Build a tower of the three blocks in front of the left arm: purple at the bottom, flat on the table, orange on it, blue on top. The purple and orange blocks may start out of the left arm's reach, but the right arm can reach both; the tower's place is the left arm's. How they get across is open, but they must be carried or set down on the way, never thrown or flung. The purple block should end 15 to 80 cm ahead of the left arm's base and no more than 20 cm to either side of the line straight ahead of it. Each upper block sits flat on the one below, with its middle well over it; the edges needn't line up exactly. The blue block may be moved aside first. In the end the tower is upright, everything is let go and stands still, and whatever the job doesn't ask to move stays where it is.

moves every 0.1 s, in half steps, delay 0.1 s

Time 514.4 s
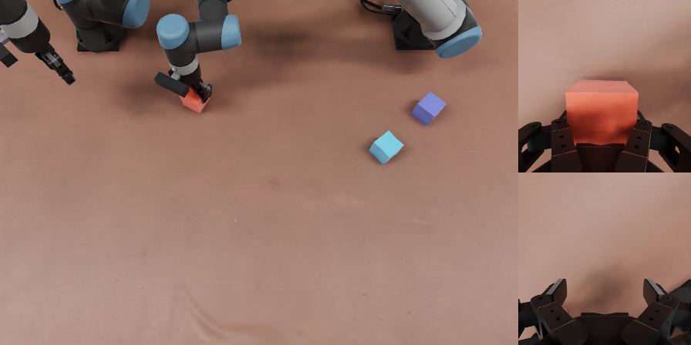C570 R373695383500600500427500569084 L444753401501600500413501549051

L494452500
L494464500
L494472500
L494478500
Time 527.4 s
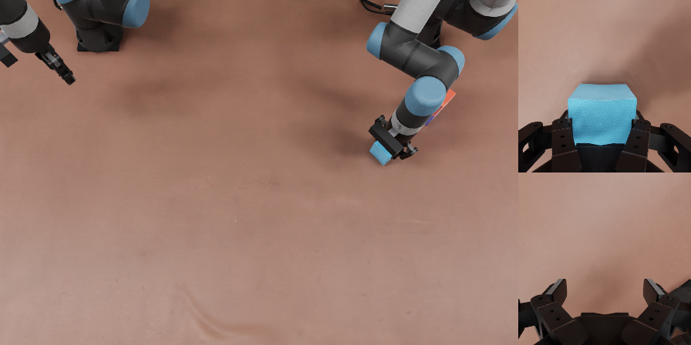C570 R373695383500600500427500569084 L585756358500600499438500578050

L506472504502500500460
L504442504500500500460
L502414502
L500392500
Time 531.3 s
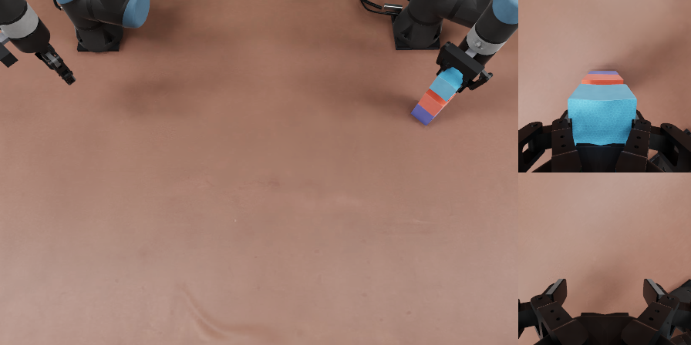C570 R373695383500600500427500569084 L620720390500600500432500573050

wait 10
L498510496498502500490
L498522496
L500530496
L500536500
L502532502
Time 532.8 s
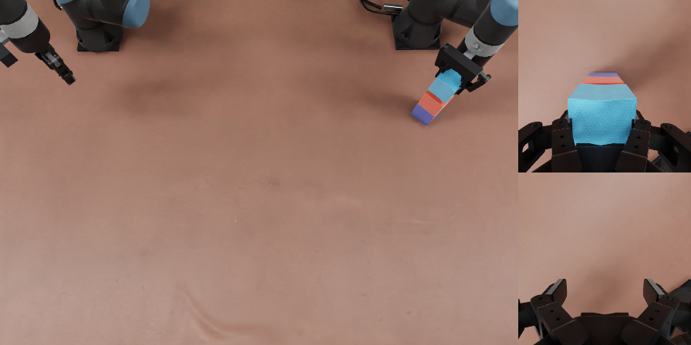C570 R373695383500600500427500569084 L619722390500600500432500574050

L502526504
L502520504
L504516504
L504512504500500498535
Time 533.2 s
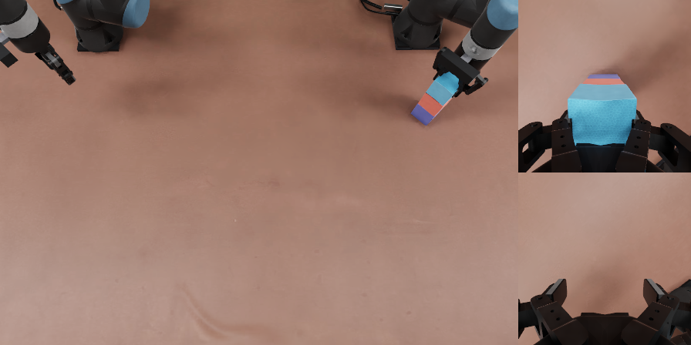C570 R373695383500600500427500569084 L619725389499600499433500574050

L504508504500500498535
L504500504500500498535
L502490504500500498535
L502450504502500498534
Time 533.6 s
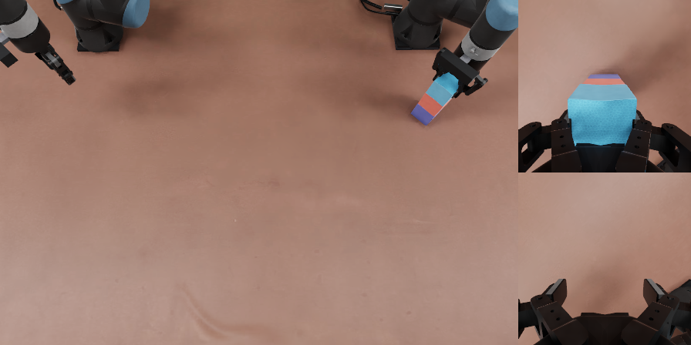C570 R373695383500600500427500569084 L619725390500600499433501574059

L502410504502500500519
L502376502500500500505
L502352502
L502374502
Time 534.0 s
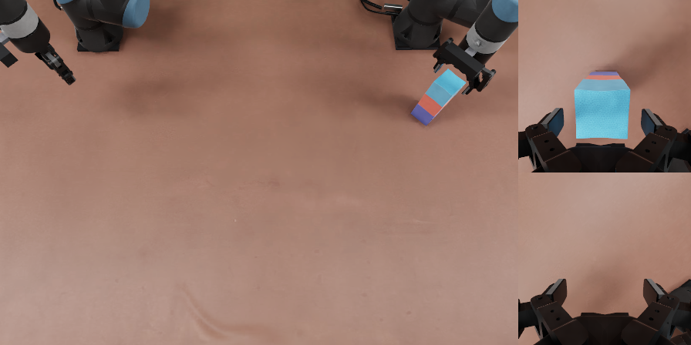C570 R373695383500600500427500569084 L619717390500600500433501574085

L502400502
L502436502
L502462502
L502480502
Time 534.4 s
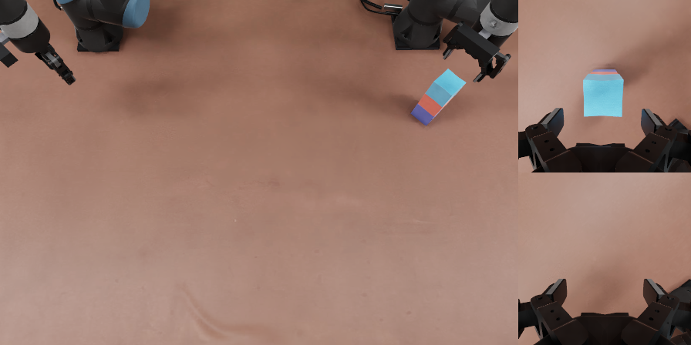C570 R373695383500600500427500569084 L619704390500600499433501574085

L502490502
L502494500
L500496500
hold
